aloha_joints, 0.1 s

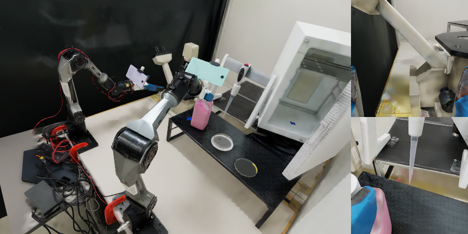R joints 17 75 -85 -2 44 139, 433 -148 410, 85 24 -47, 28 -96 1, 37. L joints 3 92 -32 3 -52 141, 511 297 242, 99 2 -11, 2 -100 -9, 139. Camera -225 -589 855, 59 54 -60, 73 -67 12
[0.047, 1.611, -0.551, 0.052, -0.906, 2.469, 1.00, 0.303, 1.311, -1.489, -0.031, 0.772, 2.424, 0.26]

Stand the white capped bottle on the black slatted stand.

[0.047, 1.611, -0.551, 0.052, -0.906, 2.469, 1.00, 0.288, 1.298, -1.431, -0.022, 0.712, 2.422, 0.00]
